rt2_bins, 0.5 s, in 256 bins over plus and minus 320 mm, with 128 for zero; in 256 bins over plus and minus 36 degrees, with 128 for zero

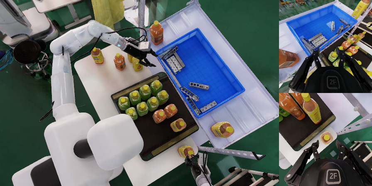R 503 -320 263, 26 34 -91, 79 -61 0, 65. L 554 314 450, 65 -48 -59, -60 -80 -1, 66. Camera 235 -75 1446, 13 24 -96, 89 -46 0

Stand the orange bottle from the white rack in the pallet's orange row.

0 128 128 128 128 128 128 78 143 174 153 117 110 186 75
